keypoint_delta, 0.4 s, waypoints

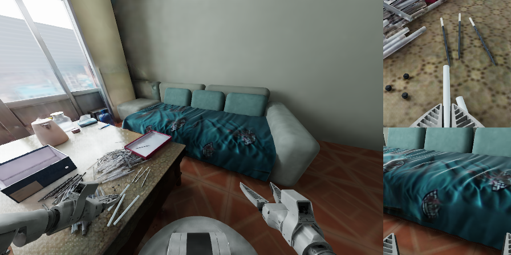R 280 459 296, 0 37 93, 100 0 0, 119. L -378 575 311, 19 73 65, 96 0 -28, 7. Base. Camera 593, 0 49 87, 100 1 0

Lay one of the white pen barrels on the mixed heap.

R500500500 L497478499492500503505500498 B500500500
